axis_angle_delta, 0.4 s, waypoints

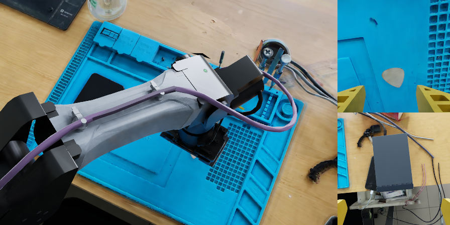R 274 -296 311, 47 1 -88, 0 -100 -1, 93. L 364 74 34, -2 -1 -100, -3 -100 1, 48. Camera 161 -13 783, 29 20 -94, 51 -86 -2

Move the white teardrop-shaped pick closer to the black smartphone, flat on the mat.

right position: 0.0 0.0 0.0
left position: 0.1 0.0 -2.3; rotation: 0.08 -0.68 -0.73 1.2; gripper: 4.8
